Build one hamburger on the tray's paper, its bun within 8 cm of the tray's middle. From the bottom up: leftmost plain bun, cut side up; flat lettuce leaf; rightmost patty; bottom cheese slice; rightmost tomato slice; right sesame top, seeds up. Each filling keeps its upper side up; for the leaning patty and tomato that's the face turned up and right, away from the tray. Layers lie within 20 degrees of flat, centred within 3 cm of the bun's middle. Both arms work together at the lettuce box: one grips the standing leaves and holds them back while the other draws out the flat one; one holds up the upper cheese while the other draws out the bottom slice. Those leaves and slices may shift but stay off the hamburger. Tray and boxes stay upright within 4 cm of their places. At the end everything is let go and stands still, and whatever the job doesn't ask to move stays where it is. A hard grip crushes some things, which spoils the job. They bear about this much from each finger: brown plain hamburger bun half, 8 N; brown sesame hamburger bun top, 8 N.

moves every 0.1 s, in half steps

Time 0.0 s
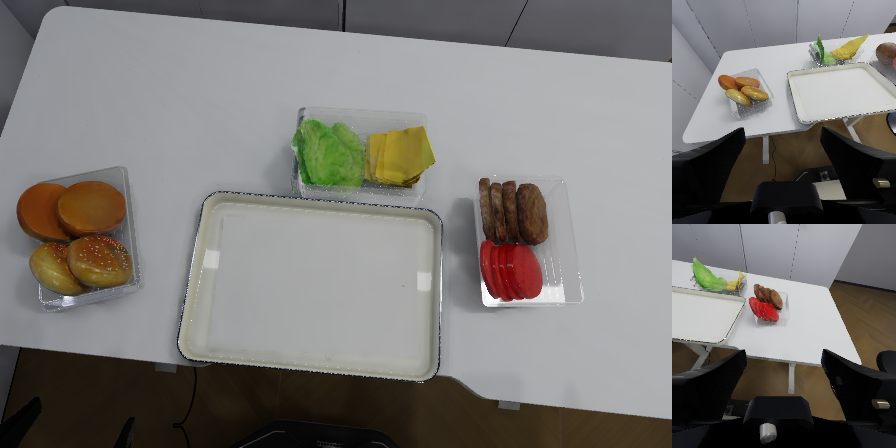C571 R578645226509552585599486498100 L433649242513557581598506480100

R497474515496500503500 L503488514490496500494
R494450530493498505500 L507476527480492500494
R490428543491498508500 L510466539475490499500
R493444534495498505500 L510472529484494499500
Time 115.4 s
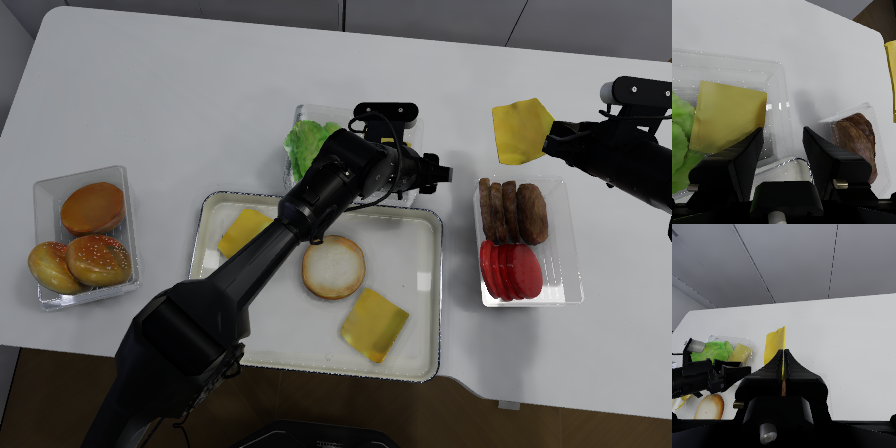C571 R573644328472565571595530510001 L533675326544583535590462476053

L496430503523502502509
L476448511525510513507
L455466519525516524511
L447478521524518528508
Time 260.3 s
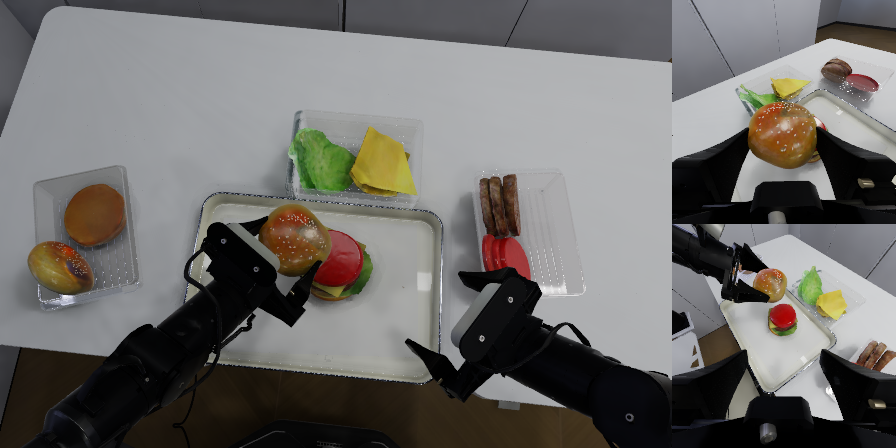C571 R532646270444570544564503577096 L489658293551551569577509437082

L555536497497504474500
L546534497496504480500
L540530496495504487500
L540530494496506489500
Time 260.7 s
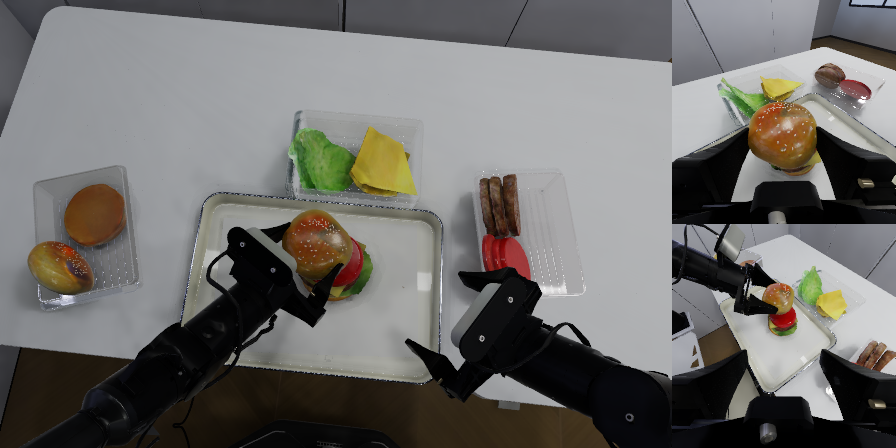C571 R532646270444570544564503577096 L495664293556548567577499437082

L533528493498506490500
L527518495498504492500
L521516494501504494500
L515518493501504496500
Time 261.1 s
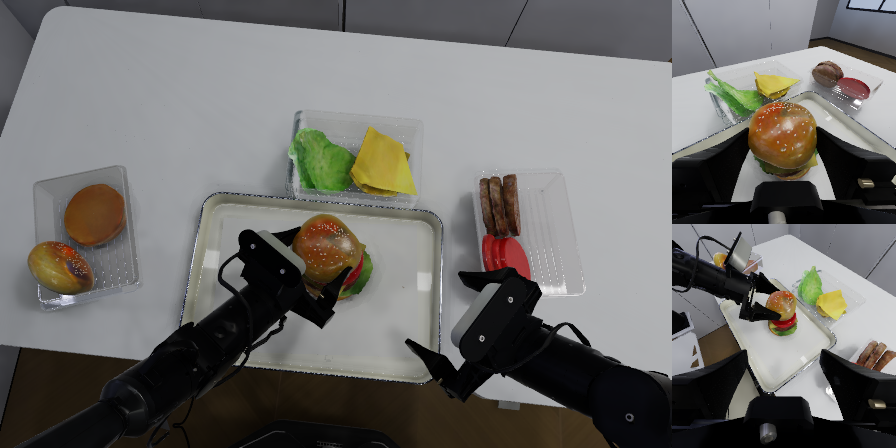C571 R532646270444570544564503577096 L498667293558548566577496436082

L511518496
L509520494
L507522493
L507520493
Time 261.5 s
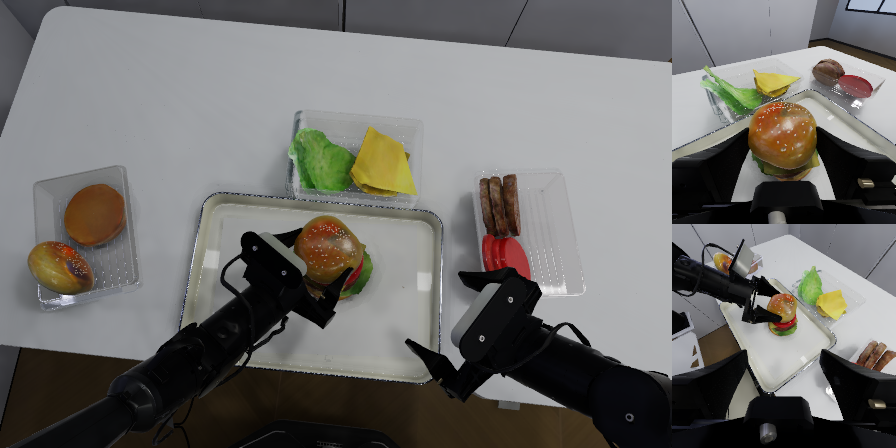C571 R532646270444570544564503577096 L498670294558547566577496436082

L507514493
L509508494
L509506492
L509506492
L507506493
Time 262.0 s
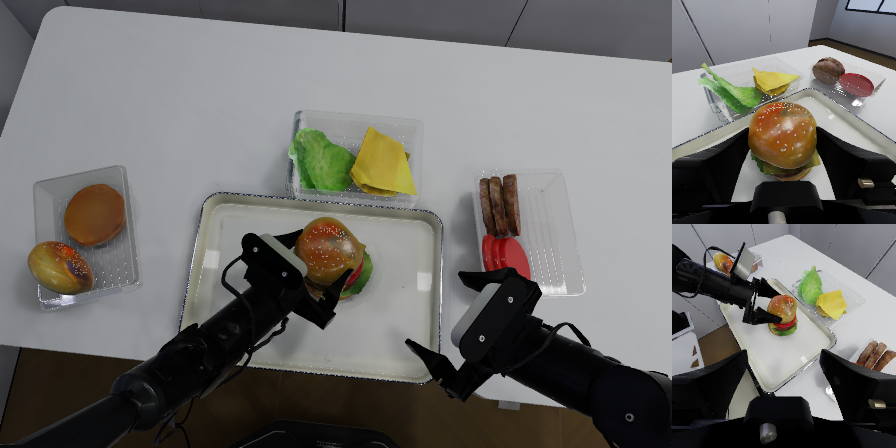C571 R532646270444570544564503577096 L498670293558547566576496436082

L507504495
L505504495
L503502495
L504502497
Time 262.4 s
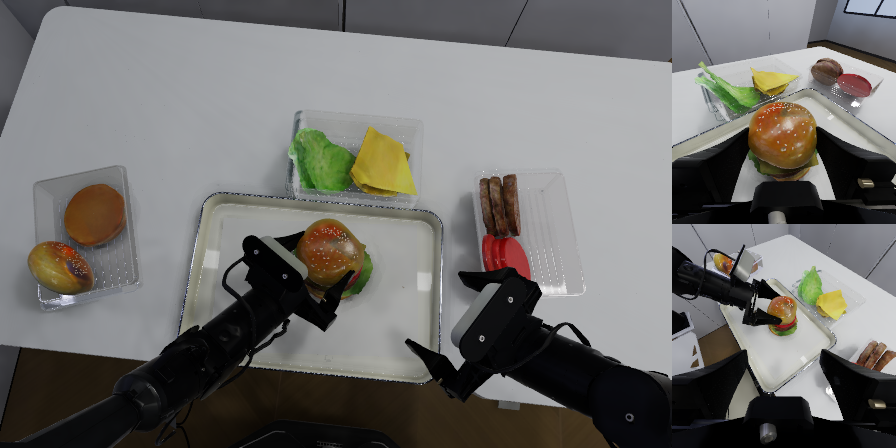C571 R532646270444570544564503577096 L499671293559546566576495436082

hold
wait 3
L502502498
hold
L502502500500500500507
